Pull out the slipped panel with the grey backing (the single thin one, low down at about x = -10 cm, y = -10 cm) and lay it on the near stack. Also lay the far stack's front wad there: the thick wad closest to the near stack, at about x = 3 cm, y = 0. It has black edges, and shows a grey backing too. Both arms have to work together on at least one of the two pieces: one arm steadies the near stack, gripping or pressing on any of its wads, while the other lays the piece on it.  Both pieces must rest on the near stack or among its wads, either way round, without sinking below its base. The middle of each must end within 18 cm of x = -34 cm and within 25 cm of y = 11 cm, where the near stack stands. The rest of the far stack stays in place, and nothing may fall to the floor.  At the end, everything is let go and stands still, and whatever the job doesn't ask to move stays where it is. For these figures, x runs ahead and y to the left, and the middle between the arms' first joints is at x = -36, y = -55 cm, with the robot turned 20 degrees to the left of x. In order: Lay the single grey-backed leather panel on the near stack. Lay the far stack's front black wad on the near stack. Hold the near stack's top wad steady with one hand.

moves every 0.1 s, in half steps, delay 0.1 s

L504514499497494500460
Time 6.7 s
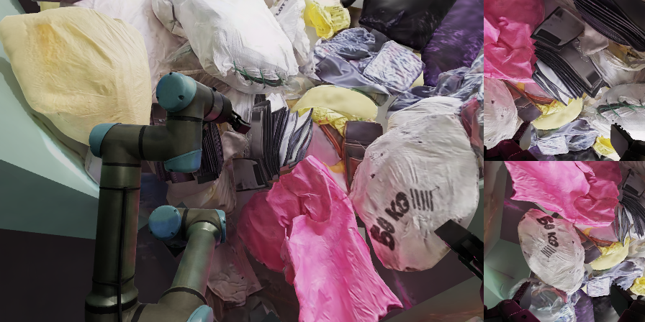C570 R589601255536588532434499575087 L500676355538587533433501575088

L509528498494490500460
L519566494486476499460
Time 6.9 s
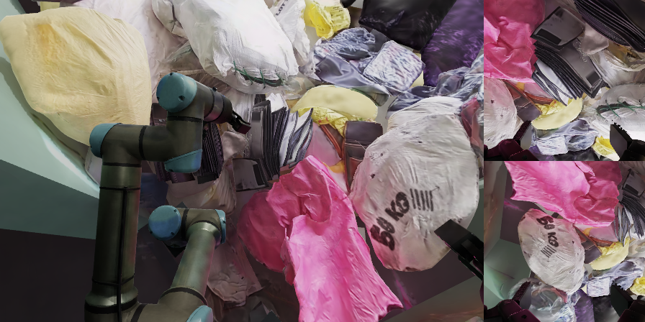C570 R589601255536588532434499575087 L501677355537587533432501573078

L526592493482466500460
L533616490476456500476
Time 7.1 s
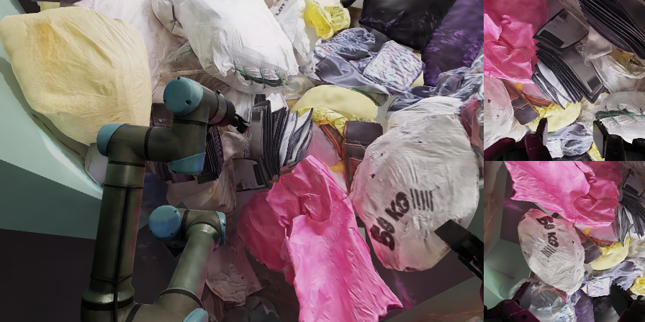C570 R589601255536588532434499575087 L502683354535588532427505568050

L535620491476454500485
L536624490475452498500
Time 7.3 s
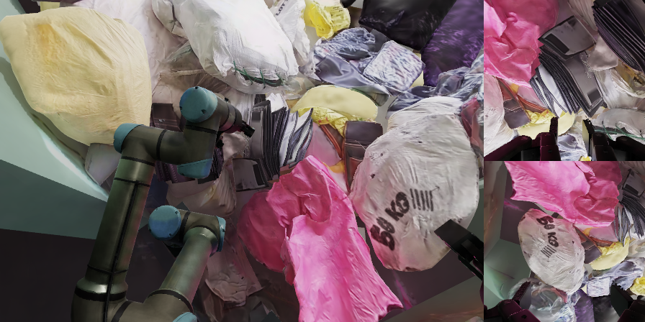C570 R589601255536588532434499575087 L506696353530591529416511553030

L536624490475452498500
L535624488475452498500
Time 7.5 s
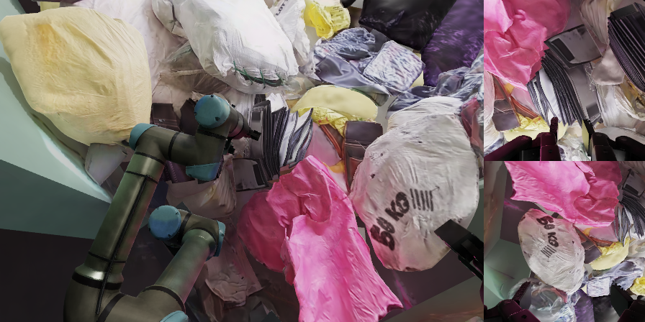C570 R589601255536588532434499575087 L509704353527592527411514543030

L536624490476452500500
L536624490474452501500
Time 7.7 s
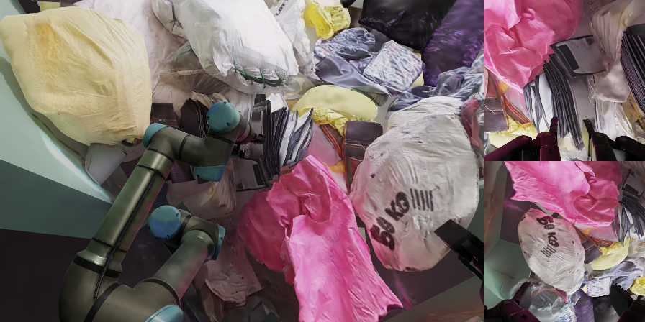C570 R589601255536588532434499575087 L513718351523595522404518523030

L538624488473452500500
L535624488475452498500
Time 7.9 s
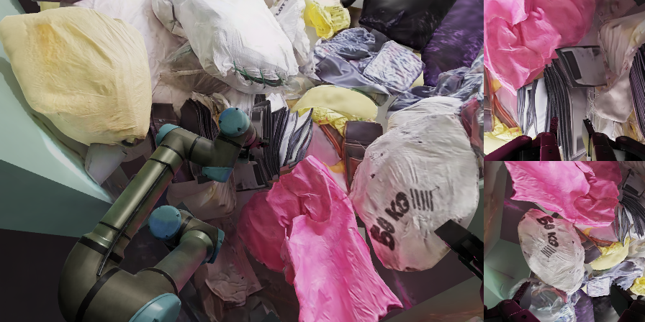C570 R589601255536588532434499575087 L516729351520596518402519507030

L536624487475454498500
L533624490479458500500
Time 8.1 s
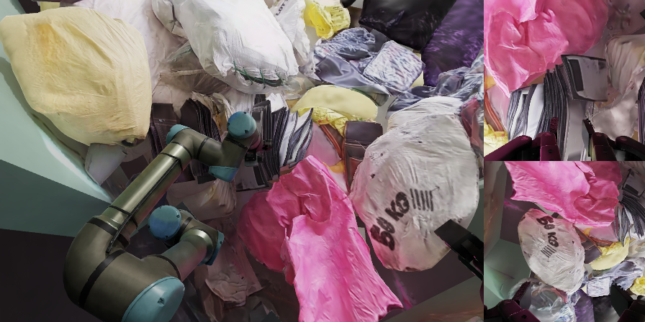C570 R589601255536588532434499575087 L519737350519597514402520495030

L532624488479464500500
L526626491486472499500
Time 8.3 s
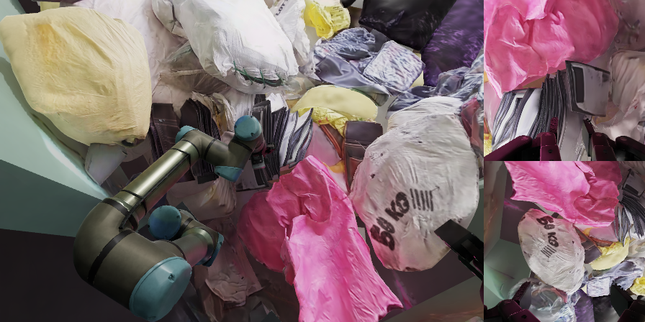C570 R589601255536588532434499575087 L522748349517598510404519481030

L523626490489480499500
L519626491494490500500
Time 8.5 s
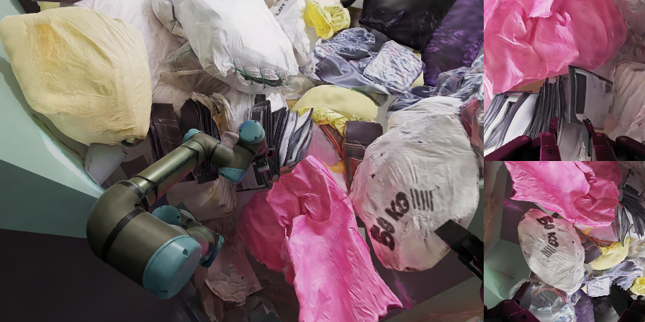C570 R589601255536588532434499575087 L524760348517598507406518472030

L518624490
L512602492
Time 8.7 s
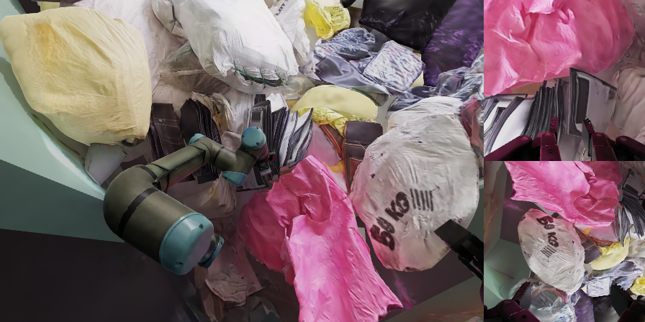C570 R589601255536588532434499575087 L526771348517598506407518469030

L508578493
L503538497
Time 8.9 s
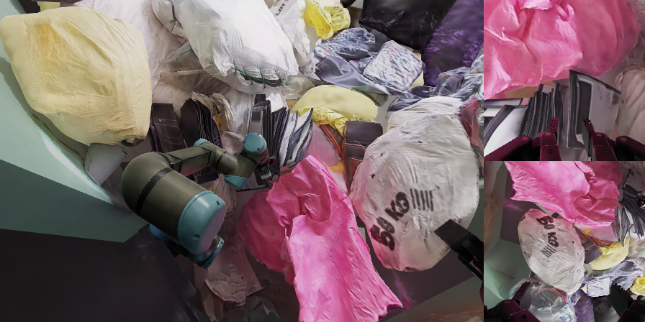C570 R589601255536588532434499575087 L527781347517598506407518469030

L500518497
hold
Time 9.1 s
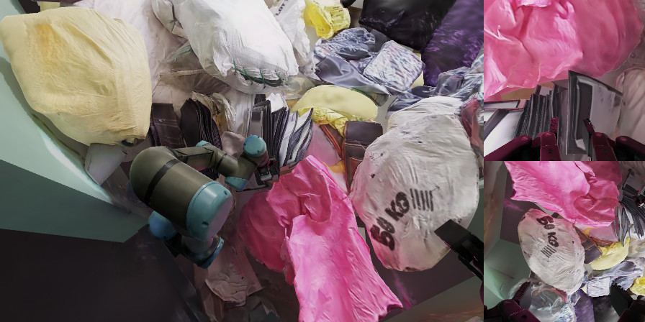C570 R589601255536588532434499575087 L527783347517598505407518469030

hold
L502510499
L502520496
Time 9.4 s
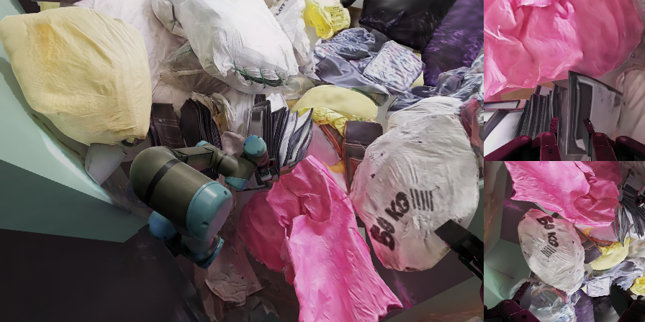C570 R589601255536588532434499575087 L527783347517598505407518469030

L505546490498500504500
L505564488500502506500
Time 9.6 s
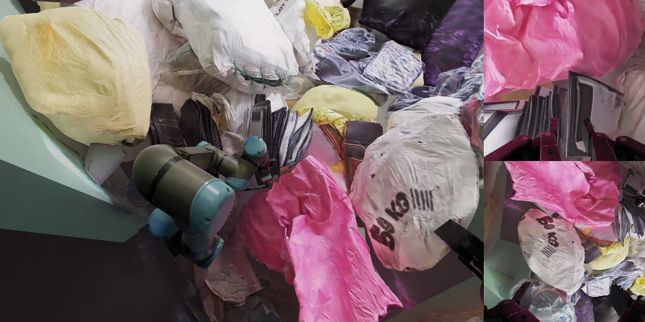C570 R589601255536588532434499575087 L527786346517598505407517469030

L508576488498502507500
L508572491
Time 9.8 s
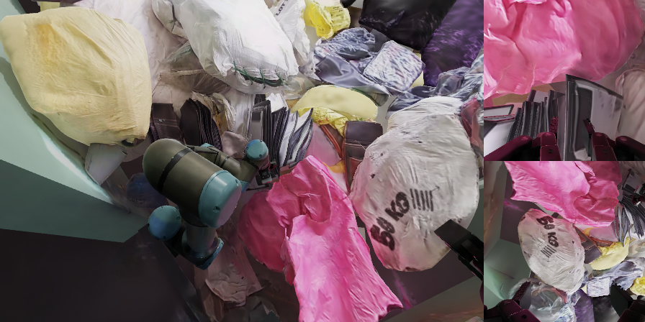C570 R589601255536588532434499575087 L528793345514599505406515470030

L505556493
L502540496
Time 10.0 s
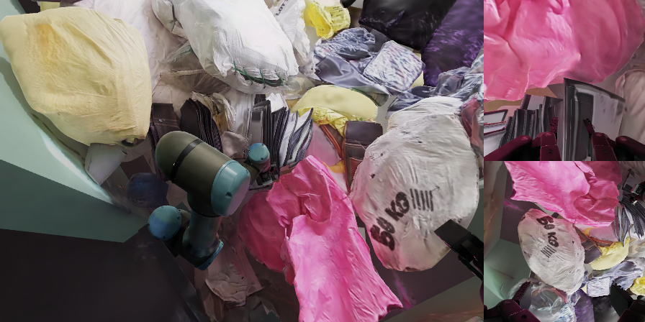C570 R589601255536588532434499575087 L529798344514599504406514470030

L499526498
L499524498
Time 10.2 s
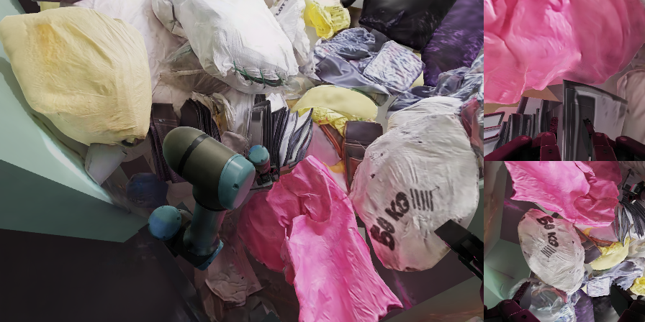C570 R589601255536588532434499575087 L529801344514599505406514470030

L497512500495500515500
L495502497491500529500
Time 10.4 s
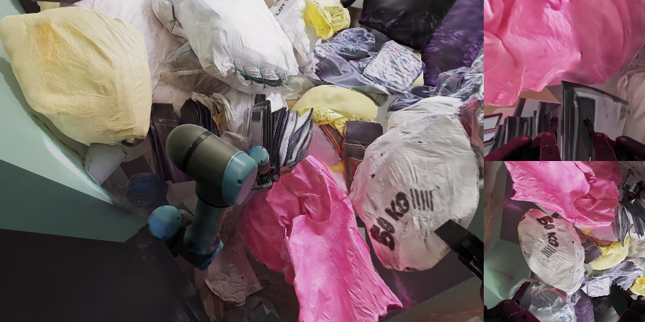C570 R589601255536588532434499575087 L528804344512599504406512469030

L493492498485500550500
L492494497483500557500
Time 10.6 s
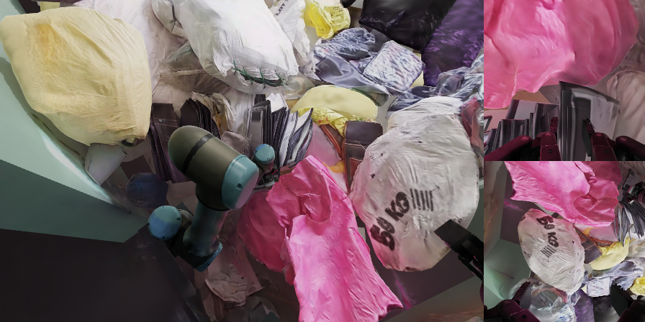C570 R589601255536588532434499575087 L528803344502600500405502469030

L494500500485500553500
L493508498486500542500
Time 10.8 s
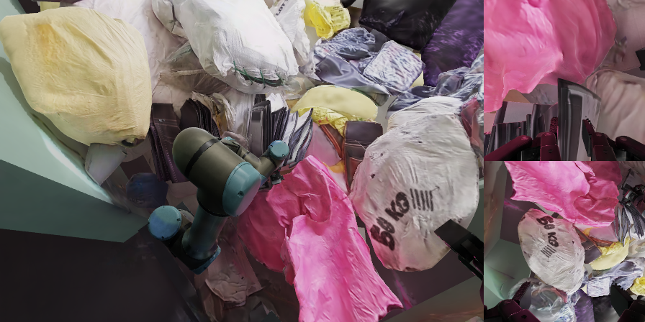C570 R589601255536588532434499575087 L527803343479598494407478470030

L496512498493500522500
L498512501497500508500
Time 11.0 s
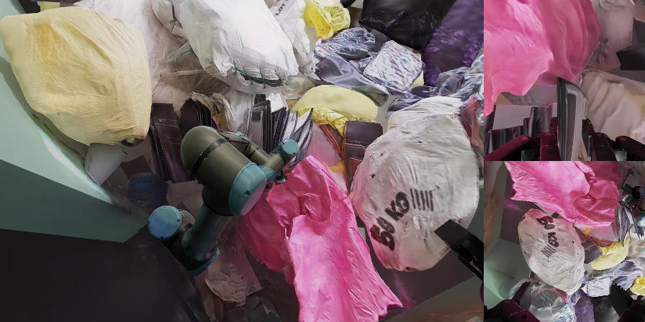C570 R589601255536588532434499575087 L527803343472596491409471470030

L499510498500500500470
L499506498500500500470
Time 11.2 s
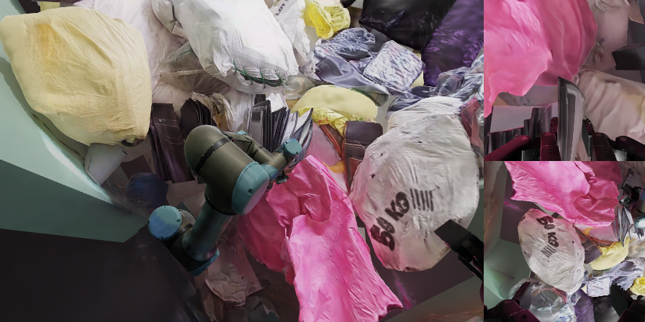C570 R589601255536588532434499575087 L527804343470595491410469471029

L499502498500500500472
L500500500500500500488
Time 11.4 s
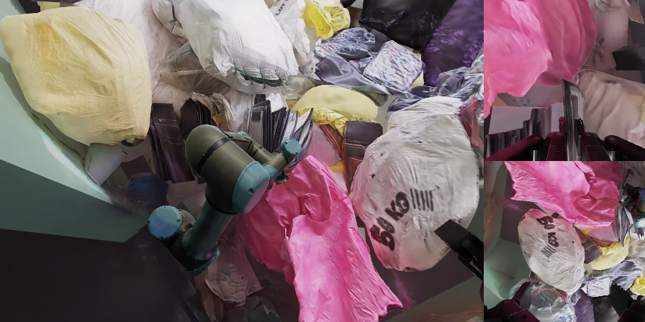C570 R589601255536588532434499575087 L526805343470595491410469471008

hold
hold
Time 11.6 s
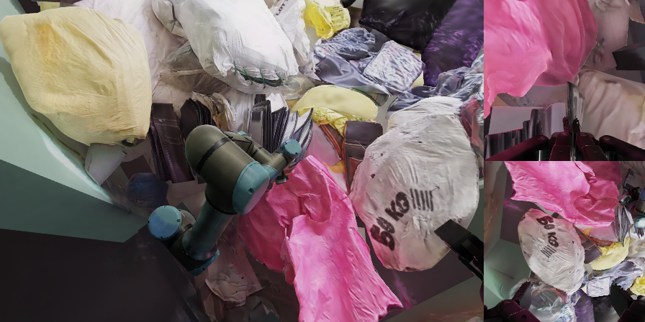C570 R589601255536588532434499575087 L526805343470595491410469471003

hold
hold
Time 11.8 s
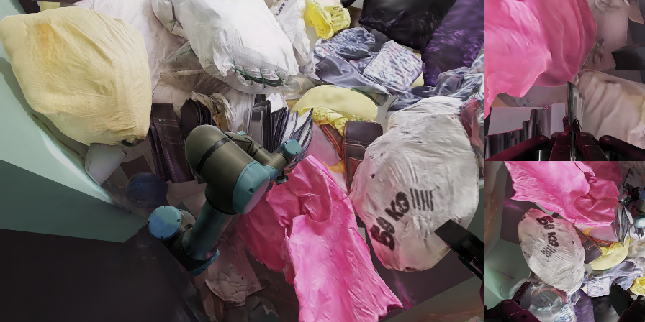C570 R589601255536588532434499575087 L526805343470595491410469471003

L501490502
L502480499
L502452496
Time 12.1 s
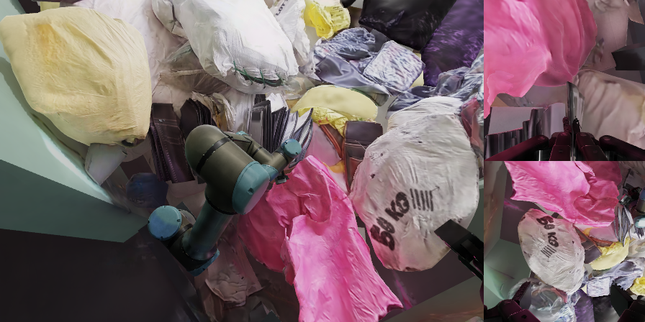C570 R589601255536588532434499575087 L526804343470595490410469471003

L503434495
L505400490497500500497
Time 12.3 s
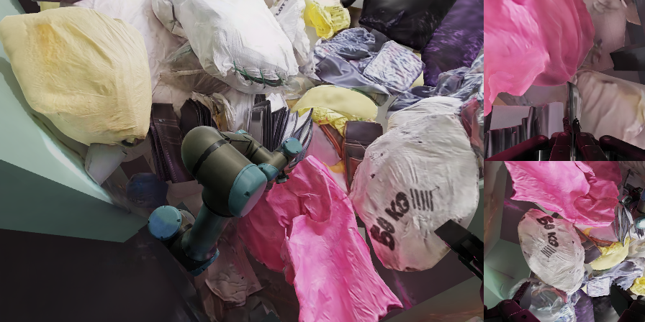C570 R589601255536588532434499575087 L526800343470595490410469471003

L505382488495498497497
L507356483490496495497
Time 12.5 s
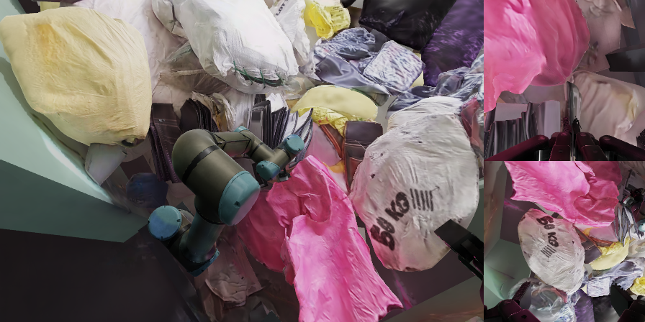C570 R589601255536588532434499575087 L527791342470595489410468471003

L506346482488496495497
L506338482486496496497
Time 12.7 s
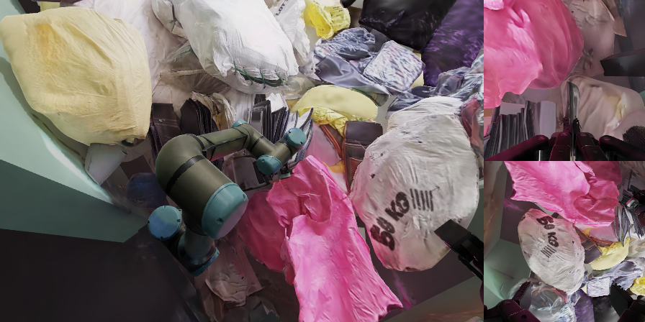C570 R589601255536588532434499575087 L527778340472595486410469471003

L504338483486496496497
L504338483488496495497
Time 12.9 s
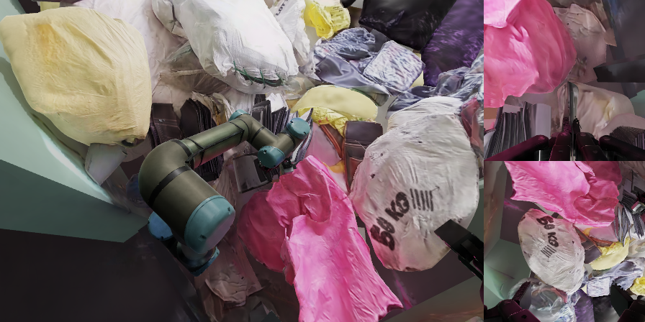C570 R589601255536588532434499575087 L528760338473594480410468471003

L504338483486496493497
L499340487489494494497
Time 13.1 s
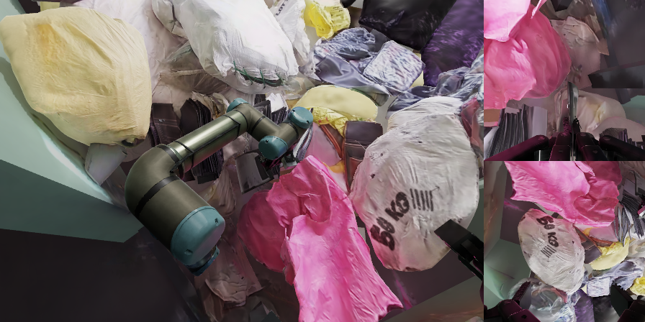C570 R589601255536588532434499575087 L528746337475594476409469471003

L493340492489494494497
L481342503493494495497
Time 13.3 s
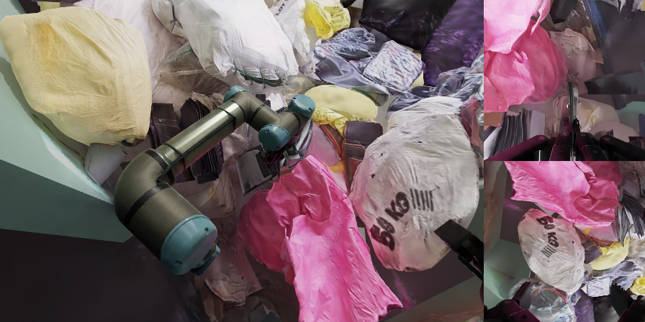C570 R589601255536588532434499575087 L528731336478593472409470470003

L474344509495494494497
L463346521500492494497
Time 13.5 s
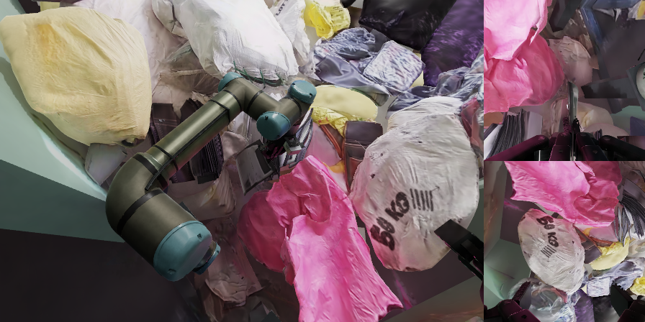C570 R589601255536588532434499575087 L526721336479593470409470470003

L458348528502492493497
L454348532503492495497
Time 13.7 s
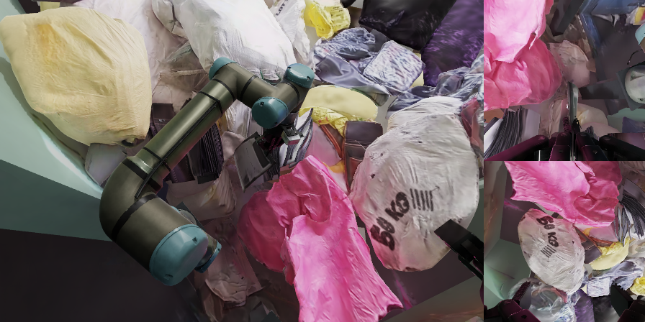C570 R589601255536588532434499575087 L522703339482594470410472467003

L452350531502492493497
L448354532502492493497
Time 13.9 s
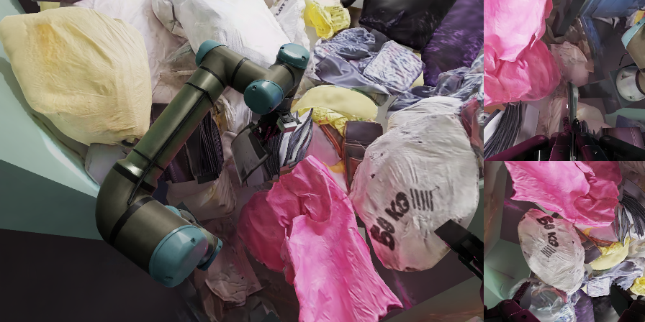C570 R589601255536588532434499575087 L519693341484594470410474465003

L442362531502492493497
L431380533503494492497
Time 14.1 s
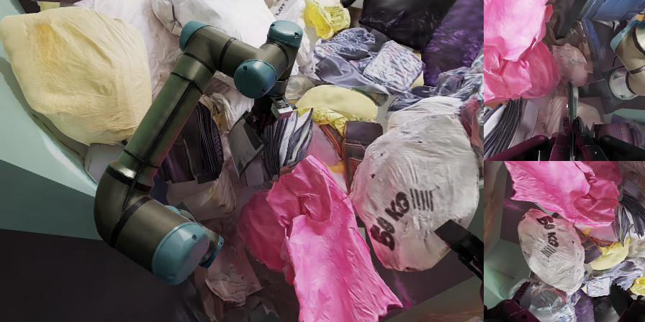C570 R589601255536588532434499575087 L513677345488595470410477462003

L420394533505494490497
L403416534505494490497
